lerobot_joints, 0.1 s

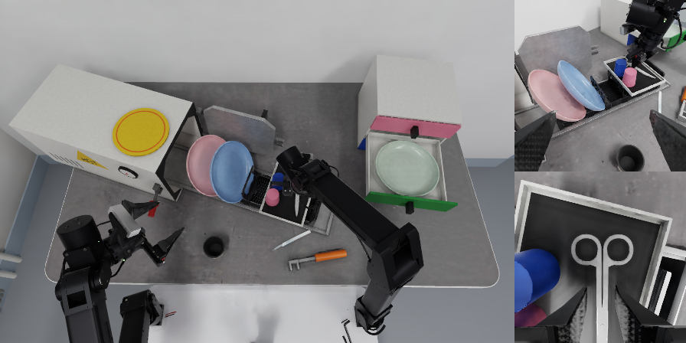R joints 33 103 84 -56 9 36, 346 -117 106, 25 -2 -97, -8 -100 0, 25. L joints 18 39 56 -58 55 37, 201 213 292, 64 -65 -41, -71 -70 0, 85. Camera -3 3 982, 42 0 -91, 0 -100 0
{"right_j1.pos": 32.8, "right_j2.pos": 103.1, "right_j3.pos": 83.6, "right_j4.pos": -56.2, "right_j5.pos": 9.4, "right_j6.pos": 36.4, "right_grip.pos": 28, "left_j1.pos": 18.4, "left_j2.pos": 38.8, "left_j3.pos": 55.5, "left_j4.pos": -57.8, "left_j5.pos": 54.7, "left_j6.pos": 36.8, "left_grip.pos": 97}

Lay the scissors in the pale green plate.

{"right_j1.pos": 32.8, "right_j2.pos": 103.2, "right_j3.pos": 82.4, "right_j4.pos": -54.8, "right_j5.pos": 9.4, "right_j6.pos": 36.1, "right_grip.pos": 30, "left_j1.pos": 18.4, "left_j2.pos": 38.8, "left_j3.pos": 55.5, "left_j4.pos": -57.8, "left_j5.pos": 54.7, "left_j6.pos": 36.8, "left_grip.pos": 98}
